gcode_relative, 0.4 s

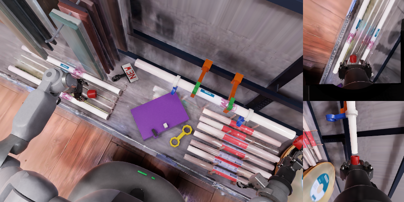R 512 -425 420, 93 -27 -26, 25 -7 97, 44. L 411 458 75, 23 -8 -97, 88 44 17, 64. Camera 181 -19 1291, 26 13 -96, 45 -89 0

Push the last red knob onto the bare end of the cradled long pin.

T1 G91 G1 X0.4 Y-2.1 Z-0.1 A0.1 B-0.2 C-0.1 S30.9
T2 G91 G1 X2.0 Y-1.7 Z-8.6 A0.0 B-0.1 C0.9 S62.8
